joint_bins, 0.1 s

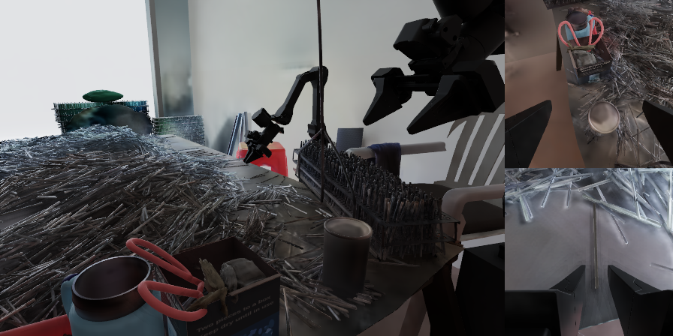R joints 6 93 30 15 -1 -1, 362 -401 22, 68 9 -72, 12 -99 -1, 21. L joints 1 70 73 -45 0 0, 351 446 283, 75 2 -66, 2 -100 0, 86. Camera 641 804 332, -24 -93 -27, -97 25 0

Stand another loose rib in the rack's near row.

128 129 128 129 128 128 61 128 128 128 128 128 128 255
